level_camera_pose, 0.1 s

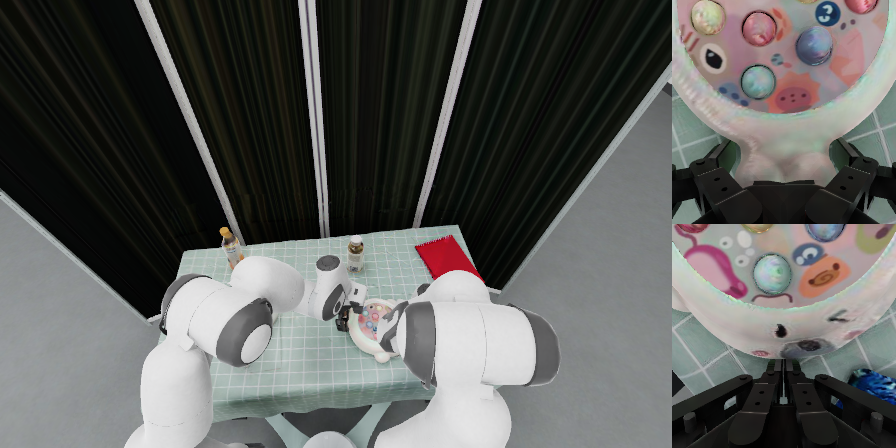R 231 1101 404, 2 100 -1, 46 1 89, 1. L 18 1105 492, 19 98 -7, -28 -2 -96, 85. Camera 1130, -2 77 64, 100 3 0
R558775351502600499546501589001 L504776373519598493472498404085

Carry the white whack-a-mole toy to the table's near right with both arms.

R552774355500600502543498590000 L512776370522597493472500404085
